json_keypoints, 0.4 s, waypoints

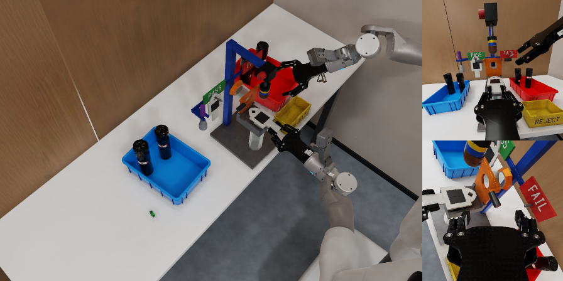R 563 -132 264, 61 56 -55, 79 -42 45, 71. L 504 -39 174, 99 -3 14, -3 -100 0, 26. Camera 168 610 1183, 37 -40 -84, -73 -68 0
{"right": {"points": [489.7, -199.2, 330.2, 527.1, -112.4, 243.4, 599.2, -150.6, 284.2]}, "left": {"points": [385.1, -36.0, 157.6, 503.3, -61.9, 174.5, 504.5, -16.3, 174.3]}}

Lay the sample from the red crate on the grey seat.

{"right": {"points": [511.9, -217.2, 338.1, 533.0, -130.4, 245.6, 609.3, -144.9, 295.6]}, "left": {"points": [385.2, -34.9, 156.5, 503.8, -47.7, 173.1, 504.3, -27.7, 173.0]}}
